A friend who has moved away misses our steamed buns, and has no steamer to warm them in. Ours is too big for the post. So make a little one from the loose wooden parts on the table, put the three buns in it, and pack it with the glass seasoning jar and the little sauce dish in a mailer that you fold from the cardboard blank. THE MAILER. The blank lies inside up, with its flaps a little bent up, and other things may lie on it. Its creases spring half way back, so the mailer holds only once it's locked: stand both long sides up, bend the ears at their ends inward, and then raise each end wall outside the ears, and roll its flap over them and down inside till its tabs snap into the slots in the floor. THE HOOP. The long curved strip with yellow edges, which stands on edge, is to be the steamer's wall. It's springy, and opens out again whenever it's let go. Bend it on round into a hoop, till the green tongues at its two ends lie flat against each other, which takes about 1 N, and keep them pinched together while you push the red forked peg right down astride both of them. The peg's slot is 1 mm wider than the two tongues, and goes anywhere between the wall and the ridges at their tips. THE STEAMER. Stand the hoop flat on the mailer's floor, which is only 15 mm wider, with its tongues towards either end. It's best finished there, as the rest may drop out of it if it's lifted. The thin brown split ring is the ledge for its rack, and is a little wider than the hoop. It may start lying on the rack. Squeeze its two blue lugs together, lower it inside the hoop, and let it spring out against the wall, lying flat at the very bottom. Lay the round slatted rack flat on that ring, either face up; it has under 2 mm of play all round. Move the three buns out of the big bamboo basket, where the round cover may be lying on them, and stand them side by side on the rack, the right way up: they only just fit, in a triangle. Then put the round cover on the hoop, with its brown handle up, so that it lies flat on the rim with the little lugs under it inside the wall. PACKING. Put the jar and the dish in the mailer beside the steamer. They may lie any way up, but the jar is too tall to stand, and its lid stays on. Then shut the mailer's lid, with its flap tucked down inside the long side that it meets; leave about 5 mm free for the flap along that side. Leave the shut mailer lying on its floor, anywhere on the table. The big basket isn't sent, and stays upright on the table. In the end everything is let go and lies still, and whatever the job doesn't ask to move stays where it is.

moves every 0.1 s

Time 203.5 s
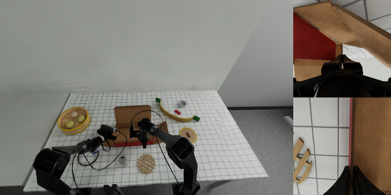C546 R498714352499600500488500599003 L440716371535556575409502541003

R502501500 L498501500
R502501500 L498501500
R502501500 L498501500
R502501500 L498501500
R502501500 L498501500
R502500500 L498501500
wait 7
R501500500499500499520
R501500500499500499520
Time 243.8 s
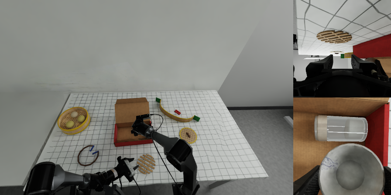C546 R500706363516593533596478515070 L484711314572549548444501583043

R505535500497501496490
R502531501
R499527502
R498524503
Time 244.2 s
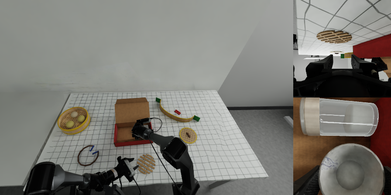C546 R501716362520593531596475515070 L484711314572549548444501583043

R499515503
R499507503
R499500502
R499498501
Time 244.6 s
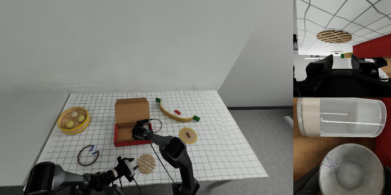C546 R501719362519593531596475515070 L484711314572549548444501583043

R499498501
R498499502
R497499502501501501514
R497498502501501501510
R497492502501501501507
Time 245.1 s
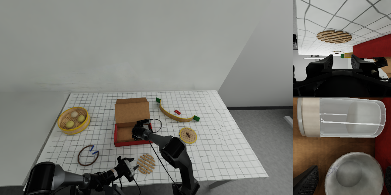C546 R501718362519593531596475514080 L484711314572549548444501583043

R497485502
R499465501
R501446501501500502500
R518437506505509507500
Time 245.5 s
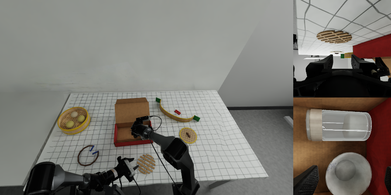C546 R501708363519592533596476513080 L484711314572549548444501583043

R535438512508517511500
R557461520507528510482
R571482525505535508482
R577498526503539507473
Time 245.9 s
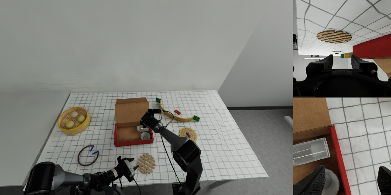C546 R517696371520592535597485483058 L484711314572549548444501583043

R579504525502541507481
R578504525504541508483
R577505526505541508491
R576505528507541508500
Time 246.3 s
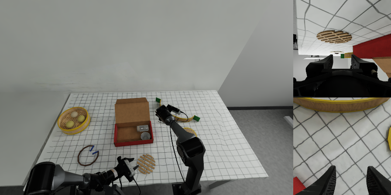C546 R542698379529592527580492441037 L484711314572549548444501583043

R576504529508541508500
R575504529509539507500
R575504528510537507500
R570511526509533506500
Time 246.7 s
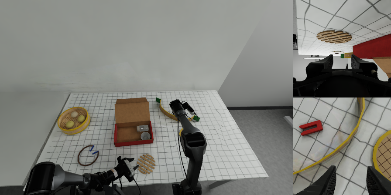C546 R566700390534591522547504412037 L484711314572549548444501583043

R565518524507529505500
R547526518503521504500
R531530512500515503500
R514520507500508503500
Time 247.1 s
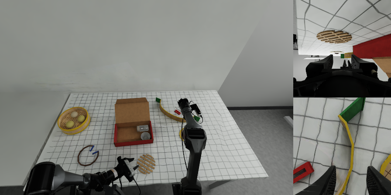C546 R580709395536592515525506403037 L484711314572549548444501583043

R506509504501504502500
R502500503502502502500
R502497503502502501500
R502497503
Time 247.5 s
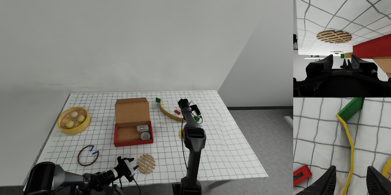C546 R580710396536592514524506403037 L484711314572549548444501583043

R502498502
R502499501
hold
hold
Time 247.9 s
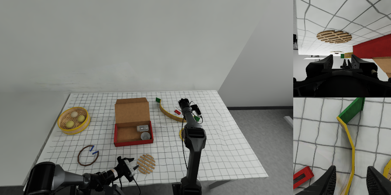C546 R581710396535592515523507403037 L484711314572549548444501583043

hold
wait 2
R506513500494500502500
R512525500489500503500
R514532498489500502500
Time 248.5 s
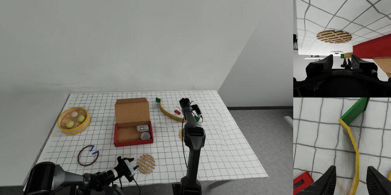C546 R583714397534594510522503402037 L484711314572549548444501583043

R513533496492499501500
R507520497497499500500
R503508499
R500500500
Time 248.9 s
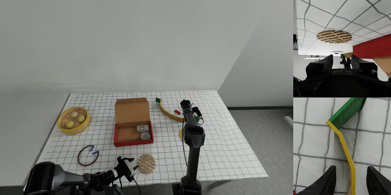C546 R585721396533594506521499402037 L484711314572549548444501583043

R499497499
R499497499499499500463
R499498499499499500463
R499497500500499500479
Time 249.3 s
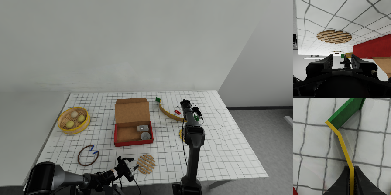C546 R585720397533594506521499402004 L484711314572549548444501583043

R499498499
R499498499
R499498499
R499499499
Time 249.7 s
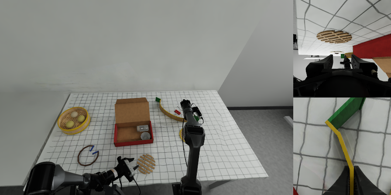C546 R585720397533594506522499402004 L484711314572549548444501583043

hold
R498490492
R496482485
R499479480500496500497
R502479477500491499497
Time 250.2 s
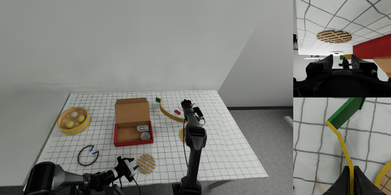C546 R585715391533594505524497403004 L484711314572549548444501583043

R511487474500482499497
R520493472501474499497
R526497472501469499497
R526497472502468499497
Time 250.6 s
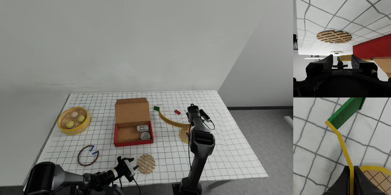C546 R592713379530595512549496413004 L484711314572549548444501583043

R526497472502467499497
R526496472502467499497
R524496473502467499497
R521496474502467498497
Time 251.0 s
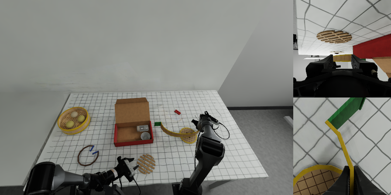C546 R602712368522595522577497437004 L484711314572549548444501583043

R514497477502467498497
R509498479503468498497
R498499481503474499497
R490499481502480499497
